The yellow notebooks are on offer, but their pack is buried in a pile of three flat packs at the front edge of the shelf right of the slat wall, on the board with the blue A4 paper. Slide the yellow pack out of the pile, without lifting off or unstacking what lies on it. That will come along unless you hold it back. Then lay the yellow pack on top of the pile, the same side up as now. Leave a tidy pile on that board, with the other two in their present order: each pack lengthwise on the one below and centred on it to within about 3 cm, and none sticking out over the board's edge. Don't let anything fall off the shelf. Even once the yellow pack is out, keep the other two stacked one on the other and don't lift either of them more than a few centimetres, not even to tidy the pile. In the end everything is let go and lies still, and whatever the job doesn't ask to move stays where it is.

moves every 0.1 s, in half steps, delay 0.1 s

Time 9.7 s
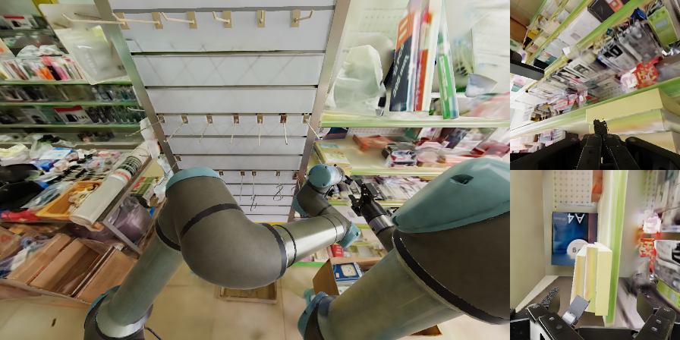C542 R609638377491505600500600495088 L600633389560555558431500572000

R500506515 L507504503
R501506513 L507504503
R501506513503500499500 L505504502
R500506511 L504504502
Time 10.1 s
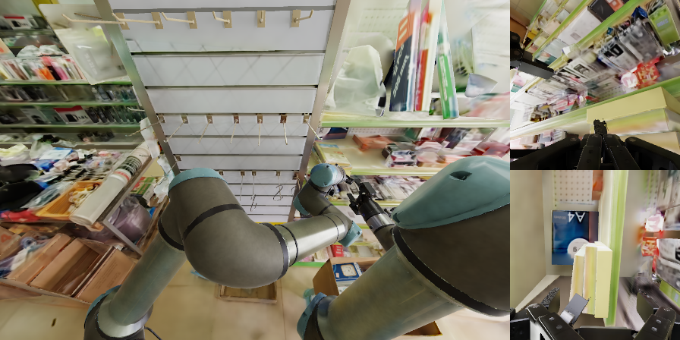C542 R608639379490503599500600497088 L601634390560555558431500572000

R500506509 L504502502
R499506508 L505502502
R500504509 L504502502
R499504508502500501500
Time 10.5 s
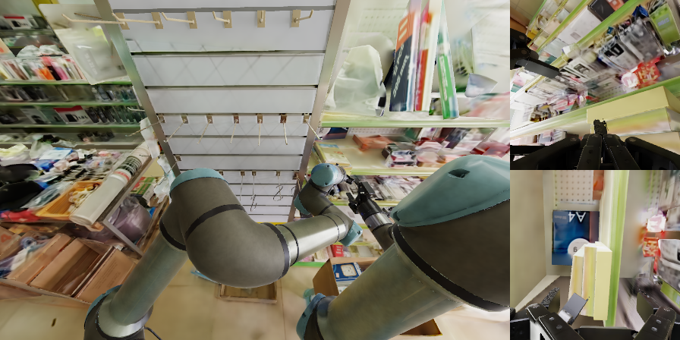C542 R608640381491502600500600498088 L602634391560555558431500572000

R501502507
R499504506
R500504504
R502504505
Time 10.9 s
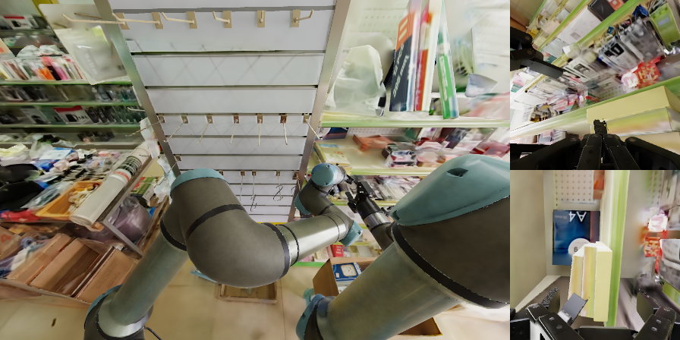C542 R608640382491501600500600499088 L602634391560555558431500572000

R502502505
R501504507502498501500
R499504506
R499504506
